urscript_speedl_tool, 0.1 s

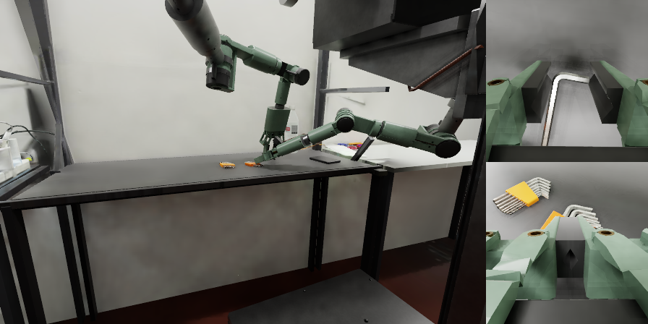R 63 201 910, -79 45 41, 49 7 87, 0. L 119 191 1035, -13 95 27, 90 0 43, 32. Camera 226, 0 23 97, 100 0 0

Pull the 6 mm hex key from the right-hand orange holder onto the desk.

speedl(in_tool([0.000, 0.000, 0.000, 0.00, 0.00, 0.00]), a=5) # right
rq_move(255) # right
speedl(in_tool([-0.013, 0.086, -0.015, -0.13, 0.04, 0.27]), a=5) # left
rq_move(185) # left
